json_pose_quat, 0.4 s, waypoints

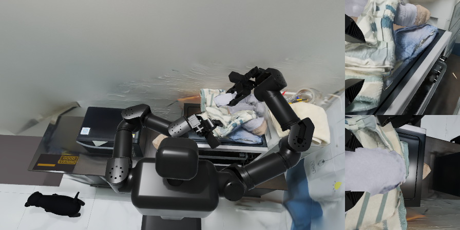R 469 -284 562, -5 42 -91, 100 10 -1, 44. L 338 -229 469, 33 -58 -74, -37 64 -67, 59. Camera -170 19 1421, 52 1 -85, 4 -100 2
{"right": {"position": [0.469, -0.284, 0.562], "rotation": [0.165, -0.656, -0.722, -0.142], "gripper": 0.044}, "left": {"position": [0.338, -0.229, 0.469], "rotation": [0.092, -0.239, 0.902, -0.348], "gripper": 0.059}}

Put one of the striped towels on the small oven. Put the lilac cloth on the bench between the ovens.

{"right": {"position": [0.470, -0.284, 0.562], "rotation": [0.163, -0.657, -0.723, -0.139], "gripper": 0.000}, "left": {"position": [0.339, -0.245, 0.438], "rotation": [0.095, -0.240, 0.896, -0.362], "gripper": 0.060}}
